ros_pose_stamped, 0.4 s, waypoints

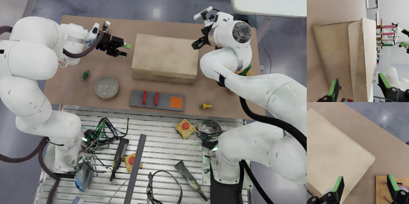R 451 -211 254, 52 22 -82, 61 -77 18, 82. L 448 145 112, -3 -94 -34, -1 -34 94, 75. Camera -248 -25 1162, 37 1 -93, 8 -100 1
right_pose: {position: {x: 0.4512, y: -0.2108, z: 0.2540}, orientation: {x: -0.892, y: -0.338, z: -0.299, w: 0.013}}
right_gripper: {position: 0.0824}
left_pose: {position: {x: 0.4482, y: 0.1450, z: 0.1123}, orientation: {x: 0.818, y: -0.015, z: -0.011, w: 0.574}}
left_gripper: {position: 0.0746}

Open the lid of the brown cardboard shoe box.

left_pose: {position: {x: 0.4484, y: 0.1145, z: 0.0988}, orientation: {x: 0.819, y: -0.014, z: -0.009, w: 0.574}}
left_gripper: {position: 0.0597}
